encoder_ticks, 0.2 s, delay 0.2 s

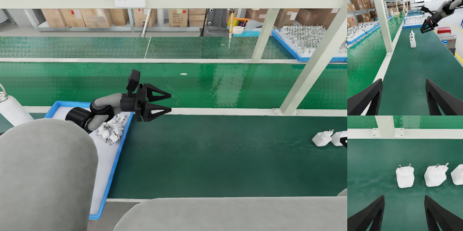R joints 45 40 72 -137 46 58 -33, 362 -479 109, 78 -1 -62, -2 -100 0, 49. L joints -4 61 -17 -117 46 -15 -63, 454 78 189, 3 -100 -4, -99 -2 -13, 53. Torso joints 570. Base. Camera 64 59 539, 69 0 -72, -1 -100 -1
2559,2499,2870,488,2572,2710,1676,49,2000,2747,1860,712,2567,1883,1327,53,570,0,0,2048

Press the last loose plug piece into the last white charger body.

done
